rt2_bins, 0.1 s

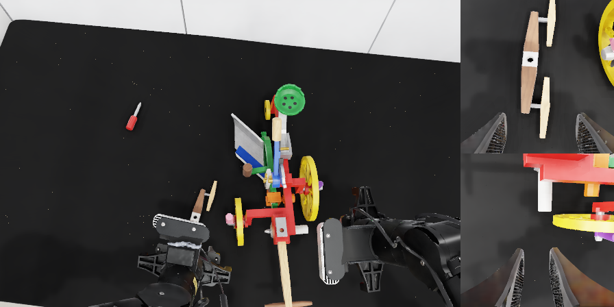R 243 -167 124, 21 30 -93, 95 14 27, 19. L 210 68 50, 50 -3 -87, -8 -100 -1, 54. Camera 103 -8 800, 36 3 -93, 9 -100 0

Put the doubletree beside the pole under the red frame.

0 128 128 128 128 128 128 208 129 128 126 128 128 128 118
